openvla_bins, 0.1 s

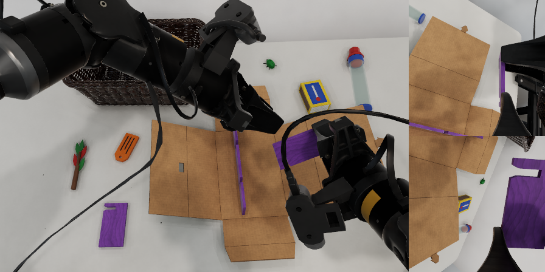R 165 9 468, -13 -47 87, -40 -78 -48, 44. L 78 -25 432, 82 38 44, 22 50 -84, 26. Camera 625, -5 -50 -86

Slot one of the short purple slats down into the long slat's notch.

127 128 128 129 127 126 98 128 128 128 128 128 128 66
